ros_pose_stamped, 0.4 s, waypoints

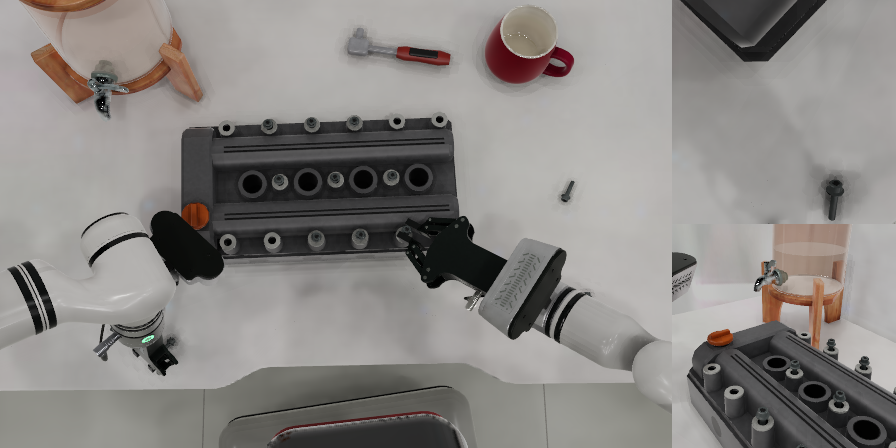R 309 -95 124, 57 65 -51, 77 -64 4, 12. L 197 252 45, -23 20 -95, -74 -67 4, 22. Camera 160 12 972, 20 -2 -98, -10 -99 0
right_pose: {position: {x: 0.3088, y: -0.0949, z: 0.1237}, orientation: {x: -0.782, y: -0.377, z: -0.458, w: 0.192}}
right_gripper: {position: 0.0118}
left_pose: {position: {x: 0.1973, y: 0.2518, z: 0.0449}, orientation: {x: -0.901, y: 0.405, z: 0.147, w: 0.045}}
left_gripper: {position: 0.0218}

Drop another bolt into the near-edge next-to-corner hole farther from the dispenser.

right_pose: {position: {x: 0.3093, y: -0.0954, z: 0.1171}, orientation: {x: -0.789, y: -0.340, z: -0.473, w: 0.196}}
right_gripper: {position: 0.0000}
left_pose: {position: {x: 0.1965, y: 0.2483, z: 0.0398}, orientation: {x: -0.897, y: 0.407, z: 0.158, w: 0.070}}
left_gripper: {position: 0.0228}
